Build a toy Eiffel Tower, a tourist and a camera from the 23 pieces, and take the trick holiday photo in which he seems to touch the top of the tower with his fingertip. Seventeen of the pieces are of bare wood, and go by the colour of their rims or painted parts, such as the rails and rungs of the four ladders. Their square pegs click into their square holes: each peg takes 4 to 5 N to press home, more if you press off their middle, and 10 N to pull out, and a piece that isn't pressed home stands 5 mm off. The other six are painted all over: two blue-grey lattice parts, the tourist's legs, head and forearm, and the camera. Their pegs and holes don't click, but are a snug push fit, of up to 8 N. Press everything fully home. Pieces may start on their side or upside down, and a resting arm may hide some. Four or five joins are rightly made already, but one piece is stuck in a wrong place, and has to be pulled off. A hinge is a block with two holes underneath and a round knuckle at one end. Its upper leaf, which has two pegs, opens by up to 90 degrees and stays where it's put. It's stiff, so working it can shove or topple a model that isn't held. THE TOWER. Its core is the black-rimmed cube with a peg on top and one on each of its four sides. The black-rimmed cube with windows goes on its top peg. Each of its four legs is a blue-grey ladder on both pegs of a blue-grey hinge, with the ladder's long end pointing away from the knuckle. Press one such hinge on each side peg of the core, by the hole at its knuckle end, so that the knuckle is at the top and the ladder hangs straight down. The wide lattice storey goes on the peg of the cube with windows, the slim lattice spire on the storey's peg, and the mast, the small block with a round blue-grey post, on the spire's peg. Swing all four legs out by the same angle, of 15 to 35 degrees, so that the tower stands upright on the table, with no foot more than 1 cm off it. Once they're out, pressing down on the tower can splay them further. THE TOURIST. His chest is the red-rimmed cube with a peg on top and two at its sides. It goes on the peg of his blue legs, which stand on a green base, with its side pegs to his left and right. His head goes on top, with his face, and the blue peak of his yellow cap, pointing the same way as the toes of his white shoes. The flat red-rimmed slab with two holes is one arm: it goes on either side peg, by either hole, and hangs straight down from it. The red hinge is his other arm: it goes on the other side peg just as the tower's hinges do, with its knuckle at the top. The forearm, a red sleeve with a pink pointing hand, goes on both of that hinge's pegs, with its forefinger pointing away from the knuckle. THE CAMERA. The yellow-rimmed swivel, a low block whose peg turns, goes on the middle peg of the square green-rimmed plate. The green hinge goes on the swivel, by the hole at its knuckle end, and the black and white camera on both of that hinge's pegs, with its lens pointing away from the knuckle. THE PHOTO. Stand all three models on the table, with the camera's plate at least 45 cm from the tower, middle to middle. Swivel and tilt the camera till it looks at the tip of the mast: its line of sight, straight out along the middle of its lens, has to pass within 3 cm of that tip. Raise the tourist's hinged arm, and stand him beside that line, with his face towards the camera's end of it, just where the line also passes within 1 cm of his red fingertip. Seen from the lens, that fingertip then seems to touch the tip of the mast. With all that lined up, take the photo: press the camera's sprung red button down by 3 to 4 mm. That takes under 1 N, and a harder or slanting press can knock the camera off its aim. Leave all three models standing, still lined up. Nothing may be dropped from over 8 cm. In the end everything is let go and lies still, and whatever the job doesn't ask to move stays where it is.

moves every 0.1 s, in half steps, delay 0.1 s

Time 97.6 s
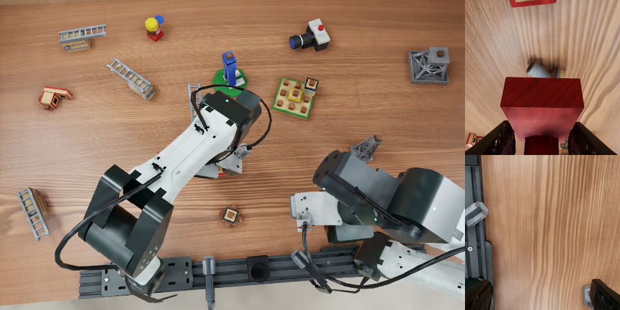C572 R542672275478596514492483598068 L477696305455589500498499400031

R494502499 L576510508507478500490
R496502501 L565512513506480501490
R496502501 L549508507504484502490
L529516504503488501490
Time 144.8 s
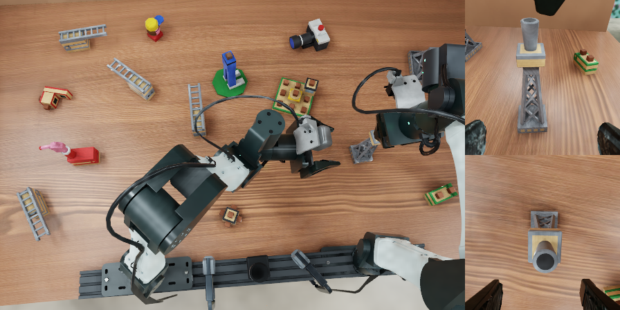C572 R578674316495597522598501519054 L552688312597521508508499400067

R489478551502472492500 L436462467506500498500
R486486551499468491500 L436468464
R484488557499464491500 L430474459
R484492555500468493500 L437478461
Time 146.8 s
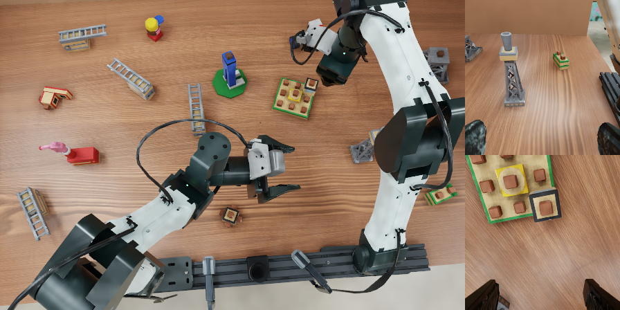C572 R555690357496600504547499588059 L530677297598519509509501400067

R469530529497470495500 L497502499
R478522520498478497500
R484522516498482497500
R490520514501488497500
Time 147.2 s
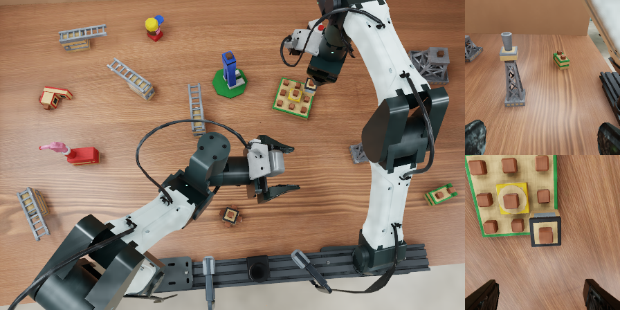C572 R551695360497600501536500593059 L530677297598519509509502400067

R490522514501490497500
R489524512499490498500
R491528508498492497500
R493522507499494498500
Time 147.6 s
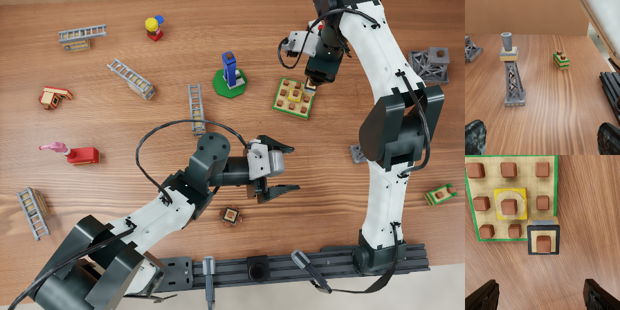C572 R550697361498600501533500594059 L530677297598519509509502400067

R495522503
R497526499
R498528497496496498500
R499520498
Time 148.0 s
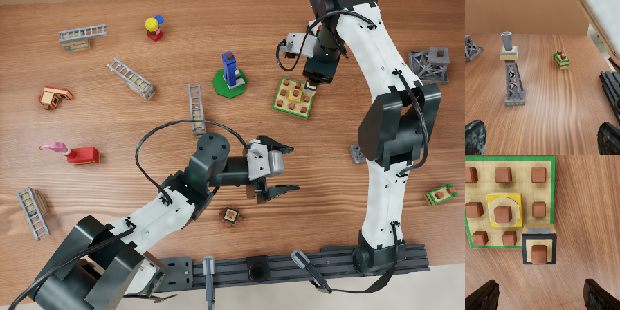C572 R550700362498600502532499595059 L530678297598520509509502400067

R499514498
R499510498
R499510498
R499510498
R499510498
R499510498
R499510498
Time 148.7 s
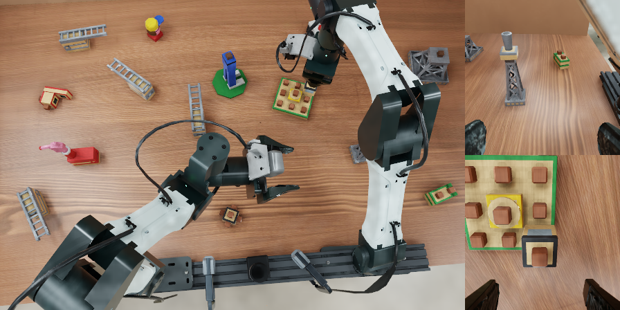C572 R550700362498600502532499595059 L530678297598520509509502400067

R499510498
R499510498
R499510498
R499510498
R499510498
R499508498
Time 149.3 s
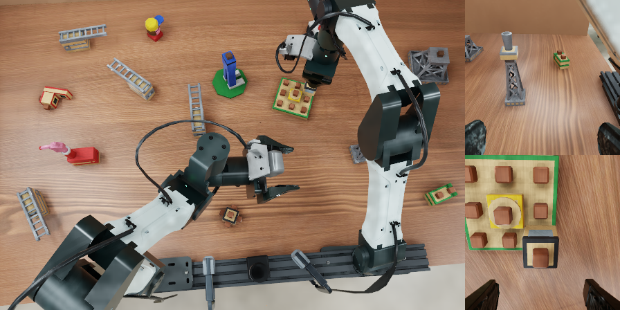C572 R550700361498600502531499595059 L530678297598520509509502400067

R500506500
R500506500
R500506500
R500506500
R500506500
R500506500
R500506500
R500504500
R500504500
R500504500
R500504500
R500516500
R500528500
R501538497
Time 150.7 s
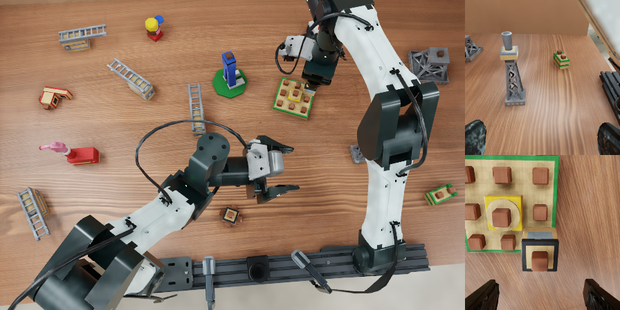C572 R550703362498600502531499595059 L530678297598520509509502400067

R501536494496500498500
R502526496
R501522497
R500520500
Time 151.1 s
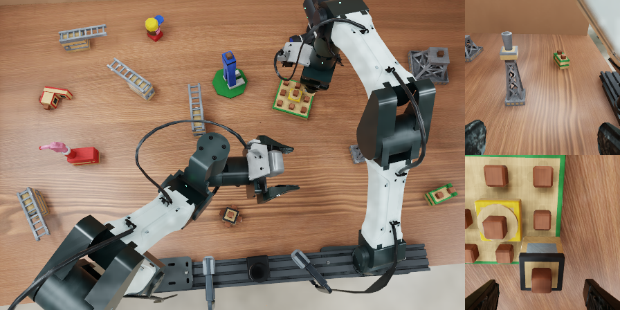C572 R550708361499600501531500595059 L530678297598520509509502400067

R501520497
R501520497
R501516497
R502512499
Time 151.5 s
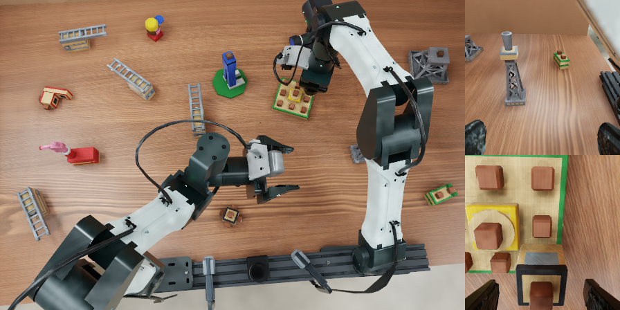C572 R550711361499600500531500595059 L530678297598520509509502400067

R500514500
R500512500
R500508500
R500504500
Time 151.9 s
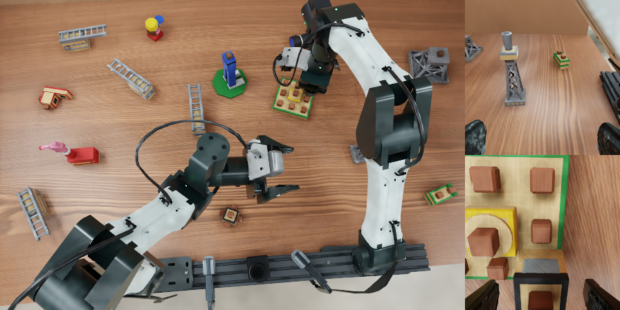C572 R550712361499600500531500595059 L530678297598520509509502400067

hold
hold
hold
R500500500501500502460
R500500500501500502460
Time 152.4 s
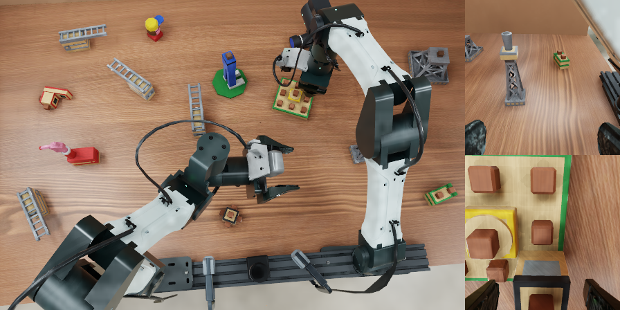C572 R550712361499600500531500595034 L530678297598520509509502400067

R500500500500500500479
R502498499500500500486
R502498499500500500486
R500498500500500500486
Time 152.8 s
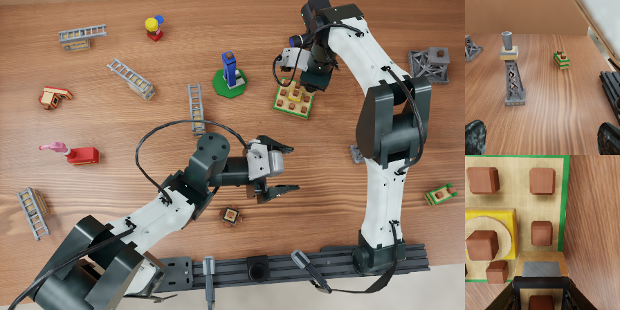C572 R550713362499600500531500595031 L530678297598520509509502400067

R500498500
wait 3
L494502512499498503500
L490502524500496507500
L481502543504496512500
L477490558512496514500
R498482501 L469484570516498513500
